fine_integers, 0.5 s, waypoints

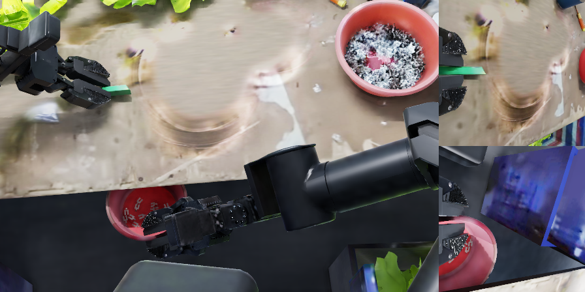R 304 70 -47, 6 73 -68, 95 17 26, 10. L 569 137 32, -1 -72 -69, -100 -1 2, 12. Camera -6 -25 1115, 38 -3 -93, -9 -100 0
30365,7001,-4738,-15214,-20366,-9386,973,56876,13732,3167,17564,-17292,7215,1224

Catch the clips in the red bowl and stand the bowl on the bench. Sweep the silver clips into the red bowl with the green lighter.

30354,7021,-4745,-15272,-20446,-9287,0,57322,13618,2087,17502,-17463,7405,664
